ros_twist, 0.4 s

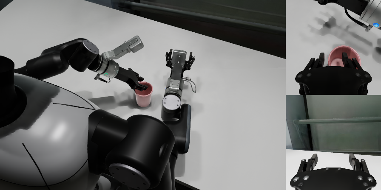R 552 -156 132, 98 18 0, 18 -98 -3, 67. L 399 -62 87, 41 -59 -70, -75 -65 10, 38. Camera -174 -307 869, 54 23 -81, 38 -92 0

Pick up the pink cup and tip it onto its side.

right_twist: {linear: {x: -0.001, y: 0.000, z: -0.003}, angular: {x: 0.00, y: 0.00, z: 0.00}}
right_gripper: {position: 0.067}
left_twist: {linear: {x: -0.003, y: -0.004, z: -0.005}, angular: {x: -0.02, y: 0.00, z: -0.03}}
left_gripper: {position: 0.018}
